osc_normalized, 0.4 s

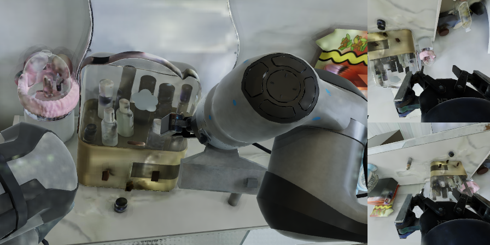R 447 -215 295, 60 -8 -80, 14 99 0, 88. L 443 97 244, 93 5 -38, 3 98 19, 88. Camera -3 -3 751, 70 -28 -66, -20 -96 19

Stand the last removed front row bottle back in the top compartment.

[0.000, 0.001, -0.002, 0.000, 0.000, 0.000, -1.00, 0.000, 0.000, 0.000, 0.000, 0.000, 0.000, -1.00]
